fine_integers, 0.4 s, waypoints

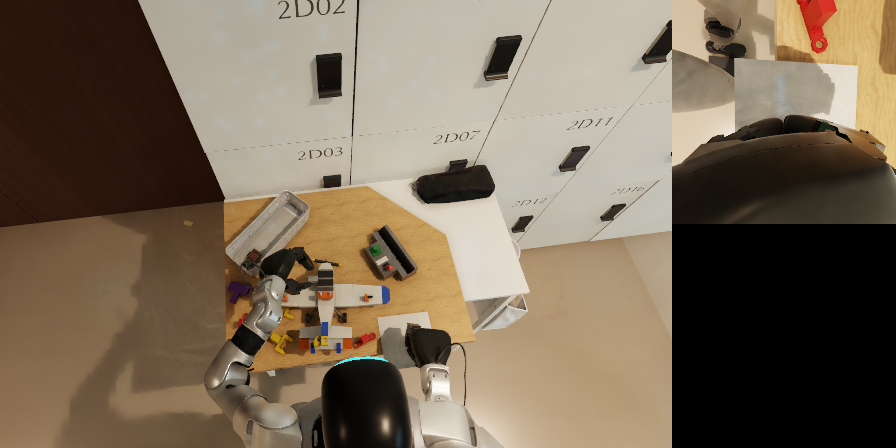R 189 -150 48, 16 35 -92, 98 6 20, 0, tips -27 81 126, -24 86 121, -56 43 54. L 353 81 135, -4 -65 -76, 100 -7 1, 29, tips 7 66 130, 4 100 132, 43 42 58. Camera -32 39 1115, 47 -3 -88, -7 -100 0
18925,-15023,4821,-19969,-22013,-5673,0,-2679,8099,12594,-2416,8633,12103,-5607,4261,5358,35347,8051,13501,18782,17472,-6918,2878,713,6579,12996,382,9979,13214,4324,4152,5825

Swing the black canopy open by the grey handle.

18916,-15014,4827,-19966,-22010,-5661,0,-2684,8095,12589,-2437,8691,12130,-5607,4261,5358,35280,7535,11403,18849,17554,-6804,3518,702,6652,12982,365,9906,13195,4324,4152,5824
